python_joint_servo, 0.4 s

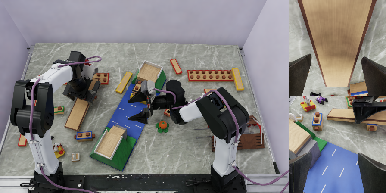R joints 31 111 42 57 -61 -8, 279 32 114, -3 100 -8, 100 3 0, 78. L joints -10 111 77 -46 3 10, 367 247 41, 20 -9 -98, -33 -94 2, 86. Camera -189 9 974, 52 -4 -85, -2 -100 3
right.servo_j([0.536, 1.933, 0.739, 1.003, -1.063, -0.145])
right.gripper.move(0.078)
left.servo_j([-0.177, 1.941, 1.342, -0.807, 0.053, 0.174])
left.gripper.move(0.086)

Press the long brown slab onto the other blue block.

left.servo_j([-0.176, 1.947, 1.311, -0.781, 0.056, 0.177])
